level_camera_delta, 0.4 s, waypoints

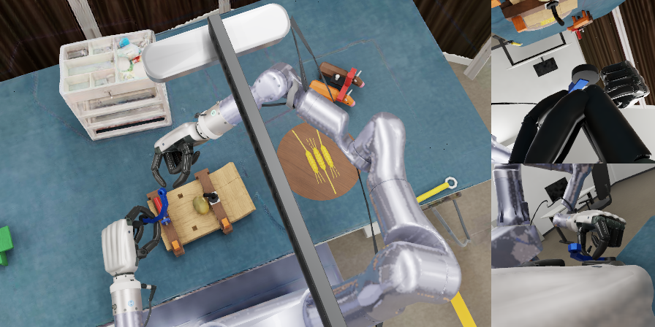R -155 1025 337, -25 11 -96, -84 46 27, 21, tips -12 98 110, -31 113 140, -31 74 86, -43 74 67, -58 71 57. L -187 1075 281, 78 16 60, -52 -37 77, 8, tips 17 99 109, 42 104 136, 34 77 77, 47 83 63, 62 81 51. Camera 1262, 0 94 35, 100 0 0

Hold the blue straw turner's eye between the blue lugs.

R491502468502497497505t500500499i500499500m500500500 L499499500500500500492t500500500i500501500
